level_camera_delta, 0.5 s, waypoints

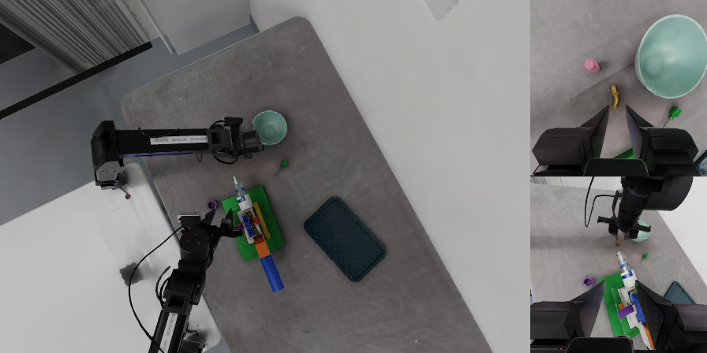R -123 751 -21, 22 73 64, 96 -29 1, 49. L -80 881 190, 14 97 19, 99 -13 -7, 25. Camera 936, 0 99 11, 100 0 0

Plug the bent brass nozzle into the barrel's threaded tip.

R500500500500500500501 L502542505504498494499
